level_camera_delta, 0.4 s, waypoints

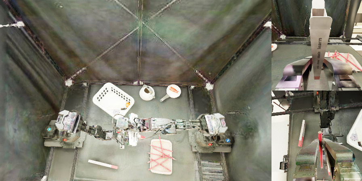R -80 850 173, -72 70 -2, 4 7 100, 4. L 5 1093 202, 100 5 1, 1 0 -100, 16. Camera 1234, 0 90 44, 100 0 0

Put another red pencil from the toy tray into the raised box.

R484497523507497509496 L500500500500500500485
